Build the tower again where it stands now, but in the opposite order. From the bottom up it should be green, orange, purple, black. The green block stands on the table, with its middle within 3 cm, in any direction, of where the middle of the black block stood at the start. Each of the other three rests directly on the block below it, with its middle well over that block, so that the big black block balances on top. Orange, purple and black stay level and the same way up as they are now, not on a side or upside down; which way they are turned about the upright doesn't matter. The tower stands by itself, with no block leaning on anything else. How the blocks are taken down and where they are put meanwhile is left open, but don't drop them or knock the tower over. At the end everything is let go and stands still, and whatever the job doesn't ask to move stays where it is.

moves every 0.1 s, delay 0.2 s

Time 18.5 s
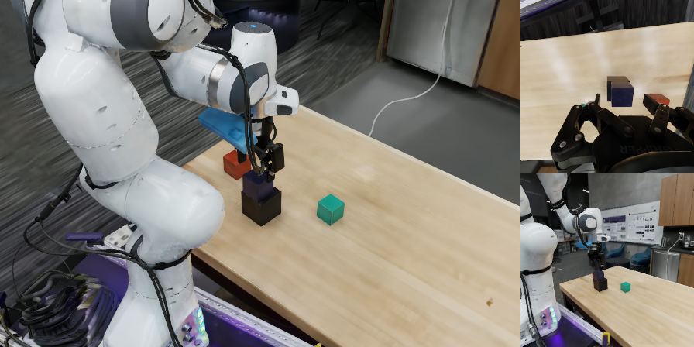C540 R497714496500600498433502574089e450576416

R501498495
R501499496
R500499497
hold
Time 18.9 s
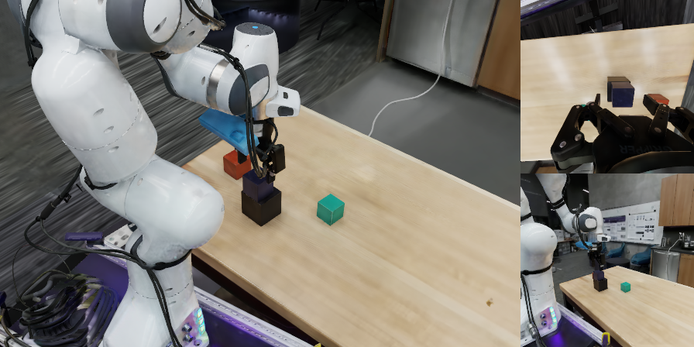C540 R497713495500600500432500573089e449576415

hold
hold
hold
hold
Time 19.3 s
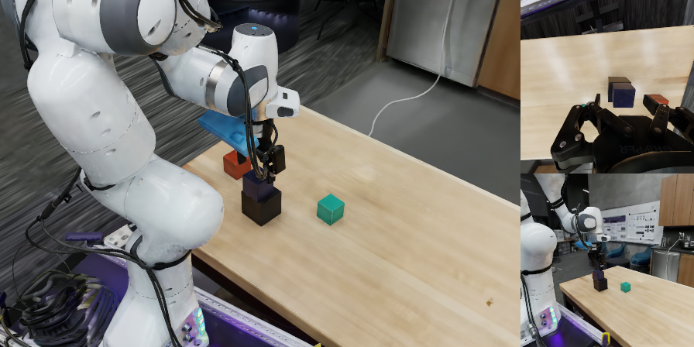C540 R497713494500600500431500573089e448576414

hold
R501508506
R502516512
R502526513
R501534513
R501533510
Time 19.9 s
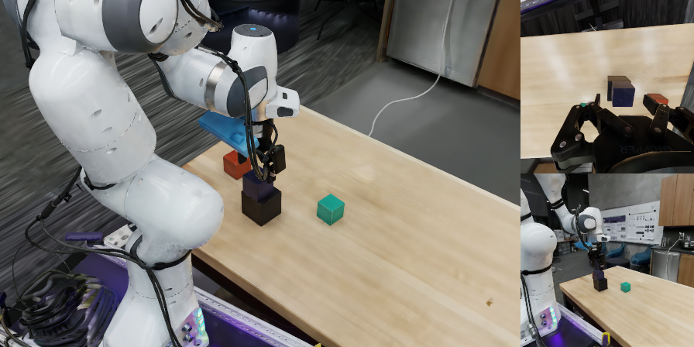C540 R498715496501600502431500572089e450576417

R501529508
R501519507
R502511507
R502506507
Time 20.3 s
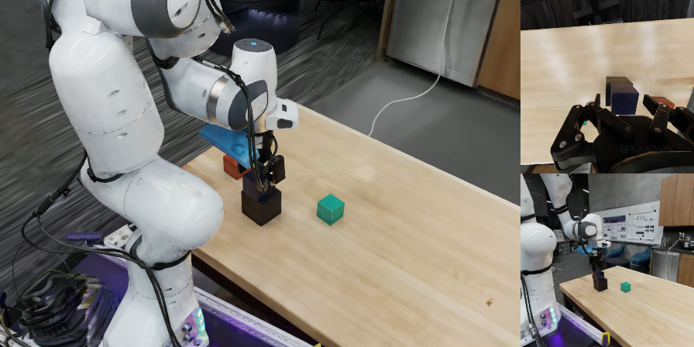C540 R497723497500600501431499572089e455576424

R502503507
R502503506
R502503506
R501503505
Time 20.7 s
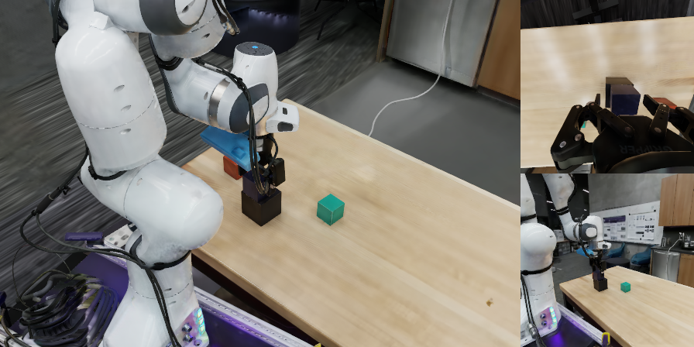C540 R497723497500600501431499572089e456576427

R501503503
R500502501
hold
hold
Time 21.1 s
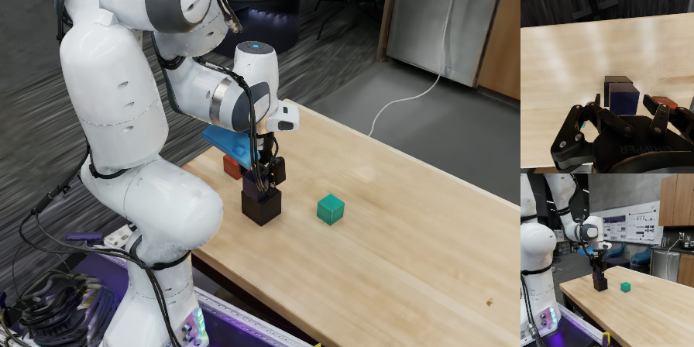C540 R498724499500600500431500573089e458576428

hold
R500498499
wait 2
R500498499
hold
R500498499
R500498499500499500460
R500498499500499500460
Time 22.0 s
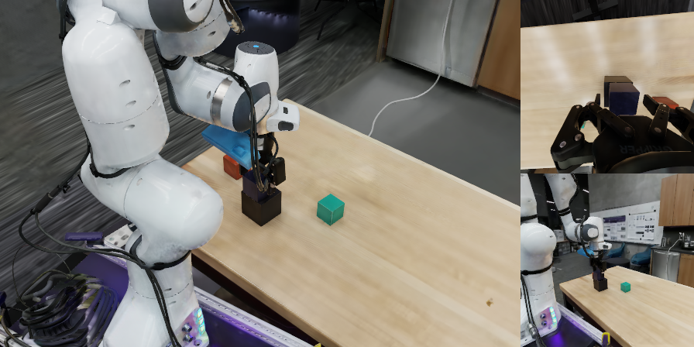C540 R498725499500600500432500573089e458576429

R500498499500499500460
R500499498500499500460
R499499498499499500460
R499500498499499500460
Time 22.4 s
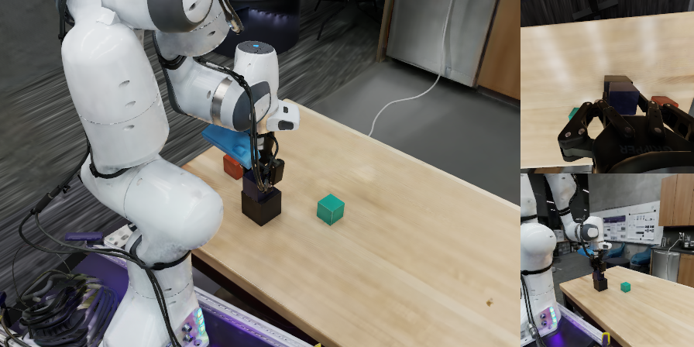C540 R498724499500600500432500573060e458576429

R503489503500499500460
R508477509500500500460
R525474529500500500460
R542474548
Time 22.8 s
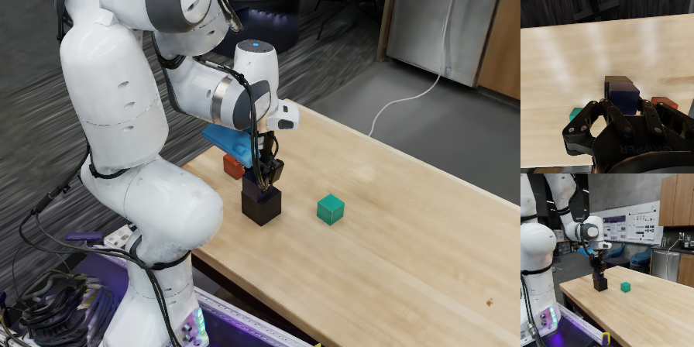C540 R498722499500600499431501573050e458576428

R554495560
R559519566
R547550555499501503490
R534572543498501504490
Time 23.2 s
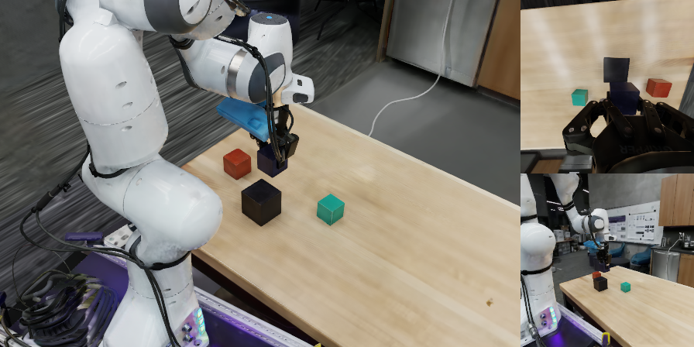C540 R511713512503600501431501572050e462577432

R519577530499501503490
R509574520
R504557514
R502542511
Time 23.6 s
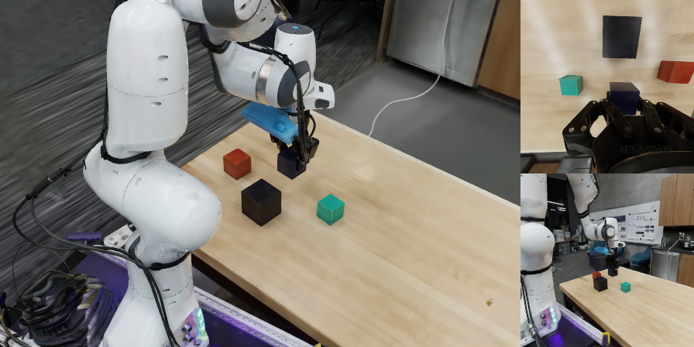C540 R518728520501600499430501572050e475582447

R502526510
R501516509
R500511508
R499509507
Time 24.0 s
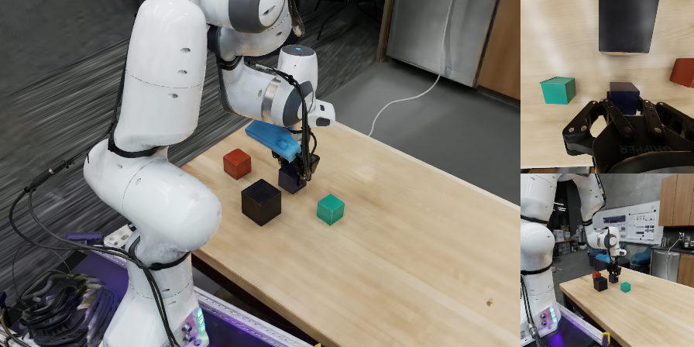C540 R519739521499600499430501572050e482588454

R499509507
R499510506
R499509505
R499508504
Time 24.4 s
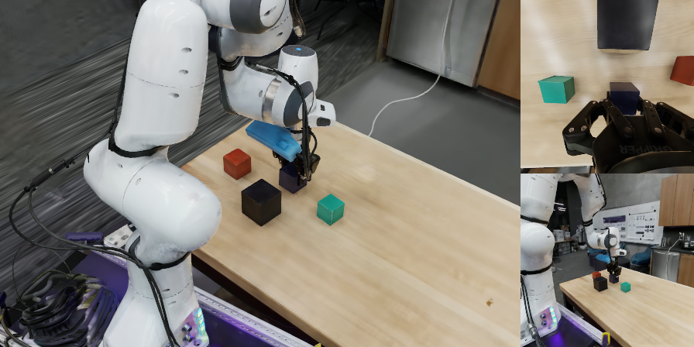C540 R519739522500600499431500572050e482588455

R500505502
hold
hold
hold
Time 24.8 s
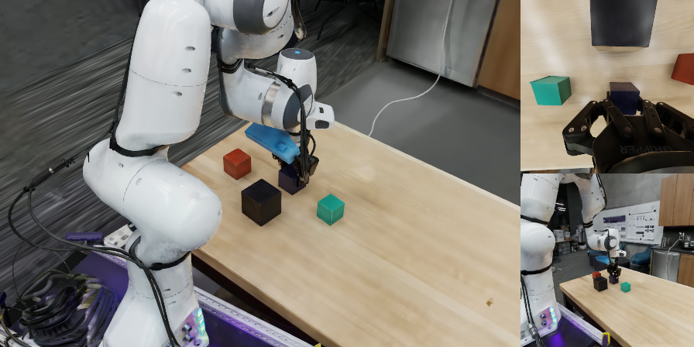C540 R519741523500600500431500573050e483589457

hold
R499500499500500500539
R499500499500500500539
R495488494500500500539
R491475488500500500531
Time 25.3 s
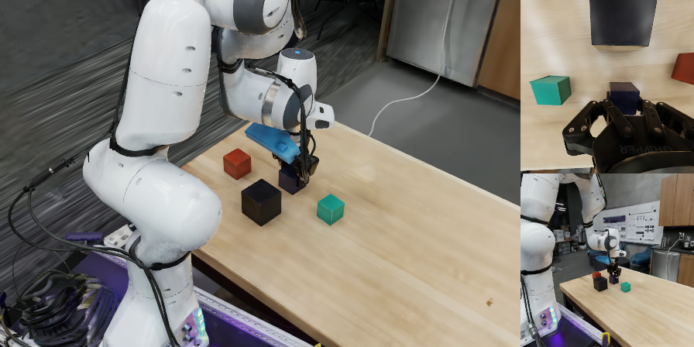C540 R519741523500600500431500573054e483589457

R476459470500500500521
R461445452499500500512
R448444436
R443447427
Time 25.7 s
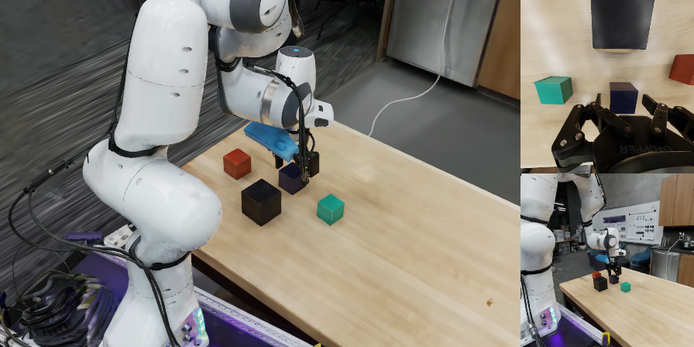C540 R517737520500600500432500573088e478586451

R452466433
R462484444
R475494461
R486497476
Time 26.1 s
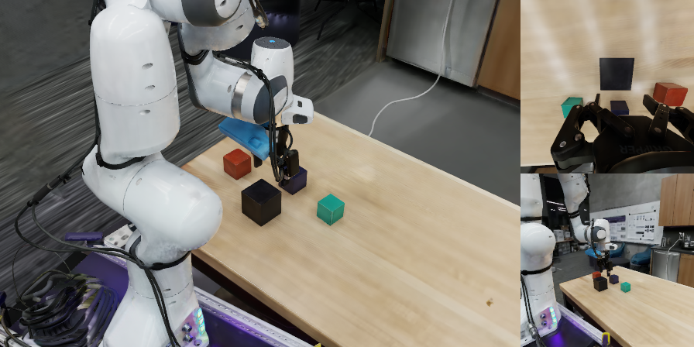C540 R505727507500600499433501574088e466578439

R493496488
R496494493
R497494495
R497493495
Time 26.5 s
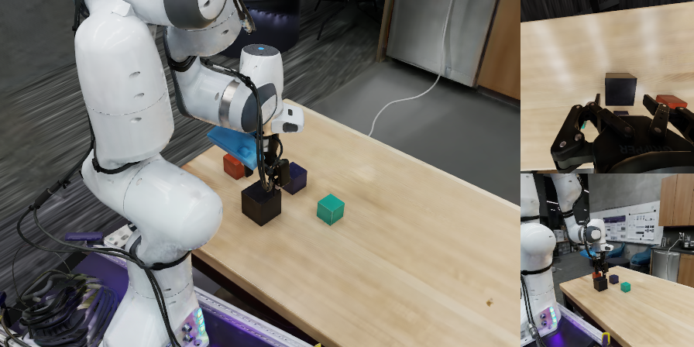C540 R501727500500600498433502574088e462577433

R497494495
R498495495
R499497496
R501498497
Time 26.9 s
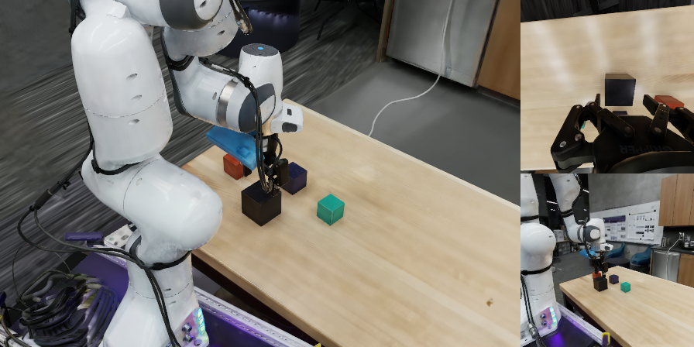C540 R500726500500600499432500573088e461577432

R502500499
R502501500
R501502501
hold
